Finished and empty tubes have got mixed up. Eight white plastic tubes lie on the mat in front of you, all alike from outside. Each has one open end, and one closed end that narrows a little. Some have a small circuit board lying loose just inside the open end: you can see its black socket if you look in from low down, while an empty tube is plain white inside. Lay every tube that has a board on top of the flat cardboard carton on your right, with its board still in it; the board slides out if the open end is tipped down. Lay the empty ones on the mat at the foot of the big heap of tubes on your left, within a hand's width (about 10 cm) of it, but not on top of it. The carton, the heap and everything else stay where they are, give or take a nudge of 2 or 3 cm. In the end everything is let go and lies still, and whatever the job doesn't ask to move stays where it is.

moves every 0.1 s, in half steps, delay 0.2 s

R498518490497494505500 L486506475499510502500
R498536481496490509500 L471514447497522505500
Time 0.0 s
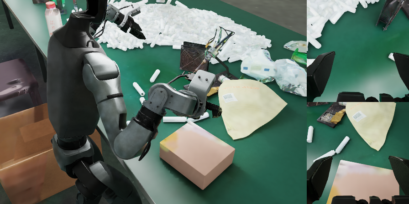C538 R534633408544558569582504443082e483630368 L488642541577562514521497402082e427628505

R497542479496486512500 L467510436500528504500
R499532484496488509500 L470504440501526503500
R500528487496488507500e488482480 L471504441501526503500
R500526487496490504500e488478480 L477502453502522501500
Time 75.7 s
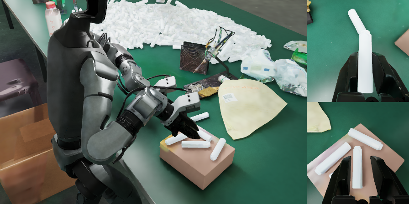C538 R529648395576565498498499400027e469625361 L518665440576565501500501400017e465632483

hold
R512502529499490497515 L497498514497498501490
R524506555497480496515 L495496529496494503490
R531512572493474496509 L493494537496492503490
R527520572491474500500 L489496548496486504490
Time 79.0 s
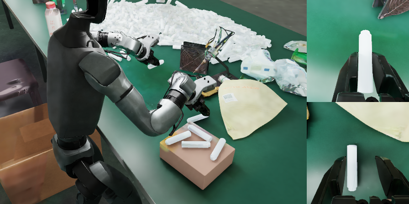C538 R541666441554581524542499409041e500634393 L501663518553571547572492431017e432628505

R504500522499496502500 L475502572504474502490e498510495
R503504521498496504500 L469502588504470500490e501512494
R503500517 L475500568506478501490
R503494513 L472500569507478504490
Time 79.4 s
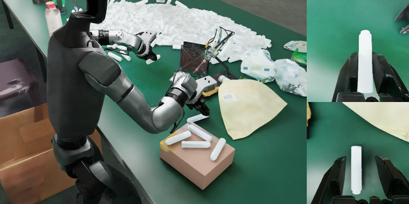C538 R541668444551583523542499409041e500633395 L499664529546571554581493441017e432628505

R504490511 L472504573505474503490
R504488511 L469502585507470504490
R504488511e498504513 L467504588507468504490
R504488511502496496500e498504513 L464506589509466504490e526500497
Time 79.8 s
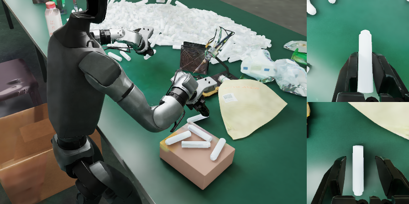C538 R541669444550584523542499409041e501633397 L495664541537570562588495453017e433629505

R506490505 L465508579509470504490e527502496
R506492501 L465516570508474506490
R501496503 L467522566508476506490
L475532546506484505490
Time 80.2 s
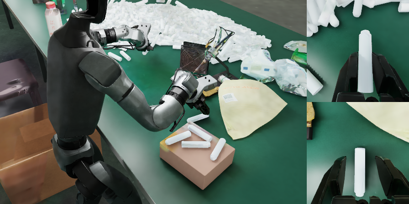C538 R542667445550583524544500410041e501634398 L491665554524568570595497469017e438629504

L478538529506490505490
L486534515506496505490
L492526512504498504490
L493518510
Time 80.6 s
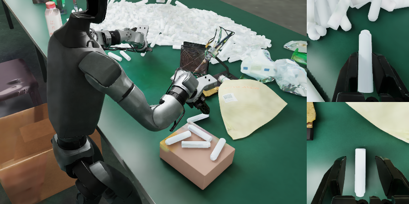C538 R542667445550583524544500410041e501634398 L488671560517567572598499478017e442629503

L494516508
L494508508505502503519
L493506505503502504519
L492504503503502504513
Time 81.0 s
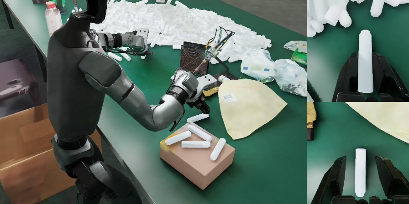C538 R542667446551583525544500410041e501634398 L488674561516566573598499479019e445630502

L491502504
L492502503
L494500504
L494500504
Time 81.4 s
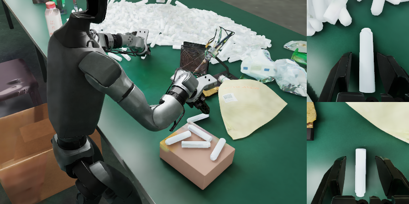C538 R542667446551583525544500410041e501634398 L488675561517566573598499479034e445630502

L494500504
hold
L499484502
L499470502
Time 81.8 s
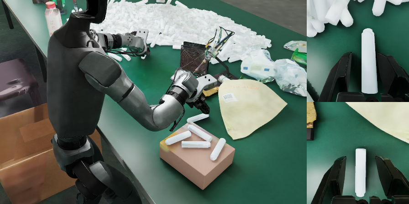C538 R542667446551583525544500410041e501634398 L487675561516566574598500478034e444630502

L501476498
L503478495
L502478496
L503474499
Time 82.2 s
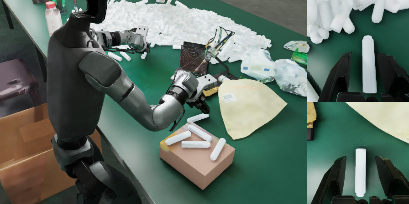C538 R542667446551583525544500410041e501634398 L487671562516565575597502477034e443629503

L503480499
L503480499
L504480500
L504478500
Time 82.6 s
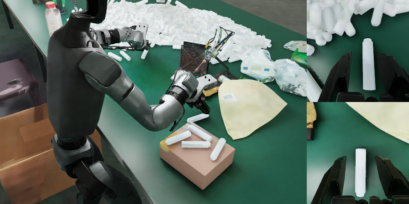C538 R542667446551583525544500410041e501634398 L487668561516565574597502477034e441628504

L504478500
L505480498
L505486498
L506490501
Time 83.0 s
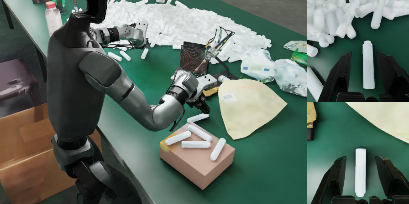C538 R542667446551583525544500410041e501634398 L486666561515565574597503478034e441627504

L504494502
L504494502
hold
hold
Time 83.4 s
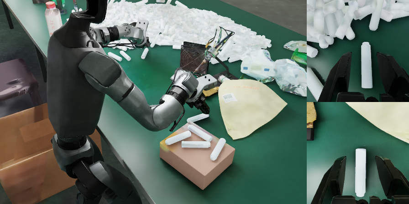C538 R542667446551583525544500410041e501634398 L487665561516565574597502477034e441627505

hold
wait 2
R503516499
R503530499500502500500
R502540496
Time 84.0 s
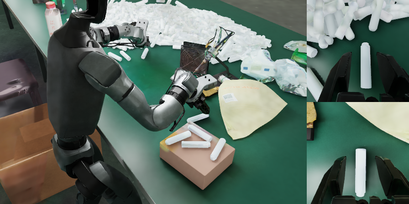C538 R542667446551583525544500410041e500634398 L487664561516565574598501478034e441627505

R500542496
R501530498
R501522498
R499514497500502500468
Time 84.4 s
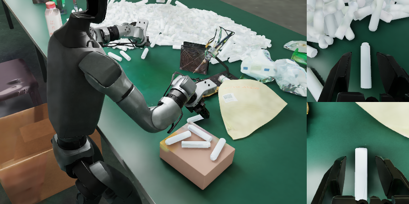C538 R542673446551582524543500410041e499635398 L487664561516565574598501478034e441627505

R497510496500502500468
R497506496500502500481
R498504499499500502493
R498504499499500502493
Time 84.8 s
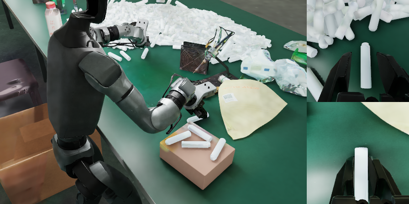C538 R542674446552582524543500410017e499635398 L487664561516565574598501478034e441627505

R498504499499500502493
R498490499 L513486475497514496540
R498478499 L522472451496530494540
R497478501 L524474452496528494532
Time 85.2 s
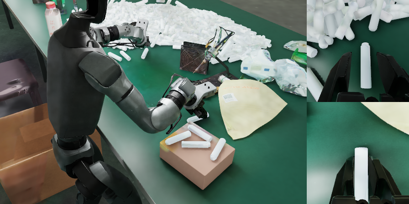C538 R542674445551582524543500409017e499635398 L487664561517565574597501477042e440627505

R501458503 L531474444494532490513
R503440499 L534474437492536489500
R502450501 L522480451495528493500
R498474504502482496490 L527480446493532492500
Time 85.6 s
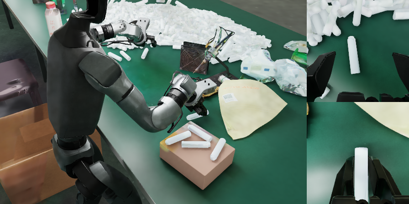C538 R542670445551583523542499409017e500635398 L491659553532566568592496461080e435626506

R498488504501468494490 L528480440491536491500
R501492503501472494490 L520484452495528493500e489512495
R497498505500470496490 L524484447492530494500e495514493
R496498507503464495490 L526478444492536494500
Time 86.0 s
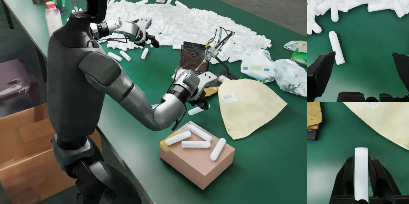C538 R542664446550581529552499414017e502632396 L496656543547567557582489444080e431625506

R498496504502456492490 L530472432490542493500
R497494505504454491490 L531474424488544492500
R496496507504454491490 L533474420487546491500
R497496510504454491490 L532474422487546494500e517504497
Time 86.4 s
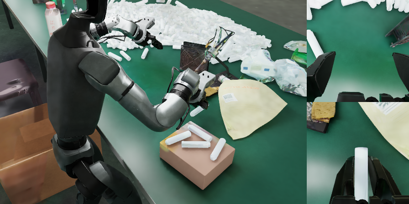C538 R541664447544579542570499429017e504628392 L501652533561568542568483429080e431626506

R497496510506454492490 L527480433489540495500e522510496
R500492509506454492490 L520486447490532497500
R502490510509454491490 L510490467494522499500
R503490508508456493490 L513492466494520499500
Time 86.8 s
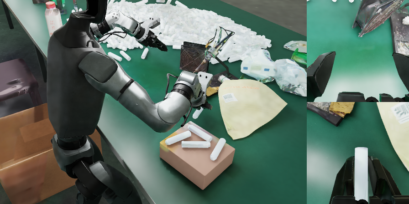C538 R540664448533577555587498451017e505623386 L507648520572567519546474415080e433626506

R506492505508456493490 L513498466494518499500
R506490505509456491490 L513500464491518500500e521510493
R507492504508458493490 L510502467491518500500e524512492
R508490502508462493490 L508498475494516499500
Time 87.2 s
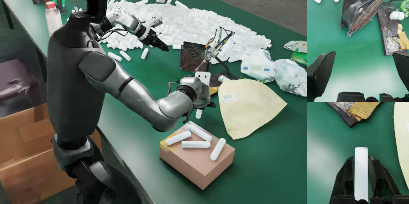C538 R539664450517573566597498477017e506619384 L509646515574566508535472411080e435625506

R509490500505472494490 L504496487497510501500
R507492499504478496490 L506498483497510501500
R506492501504480496490 L506502483496510500500
R509492500506480496490 L505506480496510500500
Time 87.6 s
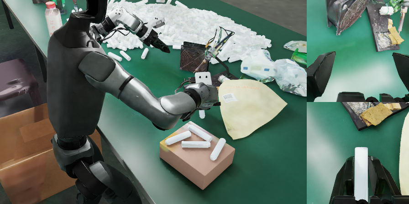C538 R539663450503570572600496499017e506618385 L511645511575566500527469409080e438626506

R509492500506480496490 L506506483496508500500
R510492498504486496490 L505504485497508501500
R509492500506478496490 L503502490
R506492501508466497490 L501504494
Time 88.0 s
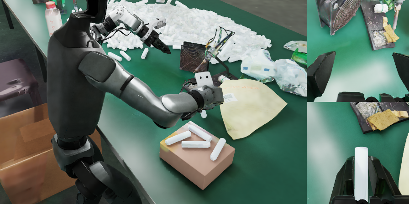C538 R538663451494567574599496512017e507619388 L512645508575566495523467408080e439625506

R509492500506476496490 L500504496
R512496490502492496490 L500504496
R509496491 L500504496
R510496494 L500502496
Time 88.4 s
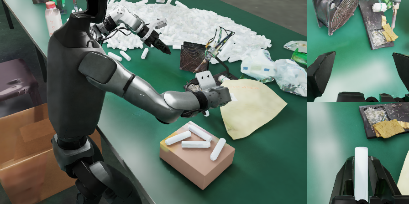C538 R538662452483565574596494528017e508620392 L512645508575566494521467408080e440625506

R509496496
R508494497
R505494498
R505496498
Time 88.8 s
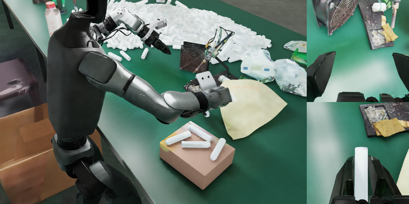C538 R538662452483565574596494528017e508620392 L512645508575566494521467408080e440625505

R503496499
hold
hold
hold
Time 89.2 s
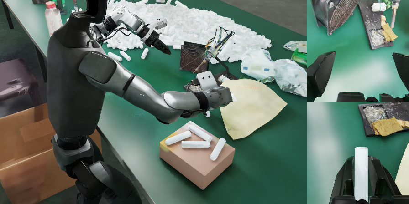C538 R539662451483565574596493527017e508619392 L512645507575566493521467408080e440625505

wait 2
R479498510496494500490
R457494519493486501490
R435496528491480500490
R426500532489478499490
R423500533489478499490
R423502533487478498490
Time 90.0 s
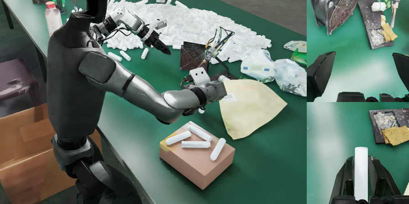C538 R531661455477567570593495535017e509618391 L512645507575566493521467408080e440625505

R423504533488478496490
R421506532487476496490
R444506523490482497490
R445508521490484497490
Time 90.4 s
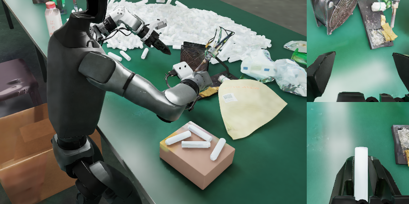C538 R518660460468572562588497548017e509618392 L512645507575566493521467408080e440625505

R437510527491482496490
R425508534489476495490
R448506523492482494490e499514533
R449510521492484494490e495516536
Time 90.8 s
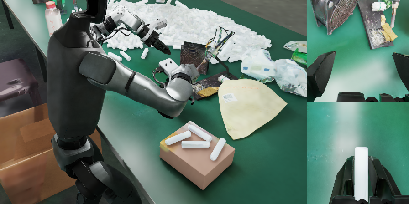C538 R506661465462575554581499558017e510618397 L512645507575566493521467408080e440625505

R443512525492482494490
R436510529490480493490
R443522525490482493490
R448534523492484494490
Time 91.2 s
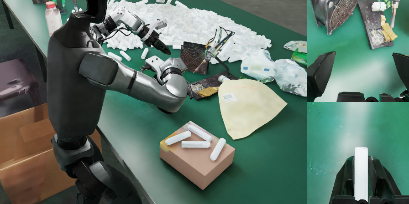C538 R496662470458578546574500567017e510620404 L512645507575566493521467408080e440625505

R468542515494490495490
R487544507496496494490
R500538504
R498534504
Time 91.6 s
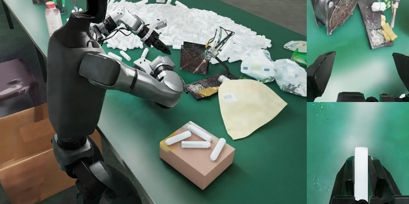C538 R487667473456581538568503573017e508622411 L512645507575566493521467408080e440625505

R498526504
R498522504
R497514505503496499519
R496508504503496499519
